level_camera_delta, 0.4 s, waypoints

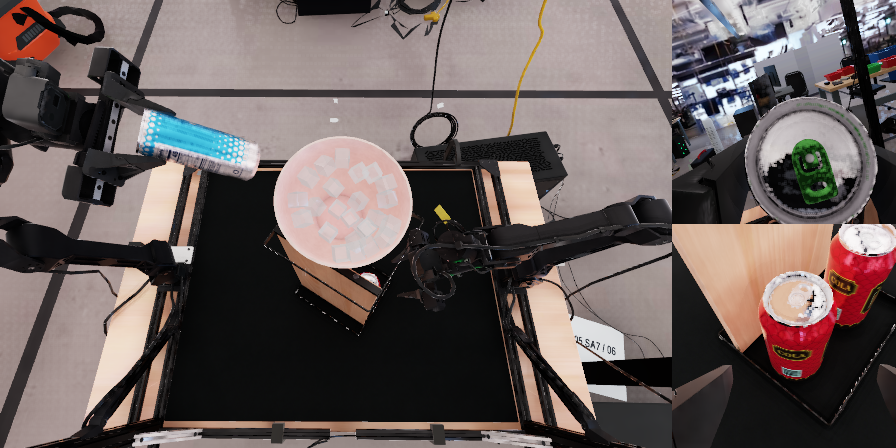R 141 777 210, -76 64 -9, -11 0 99, 77. L -208 317 255, 98 -8 -19, -15 32 -93, 53. Camera 924, -1 91 41, 100 1 0

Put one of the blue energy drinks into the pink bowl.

R500500500500500500499 L553482497490515503487
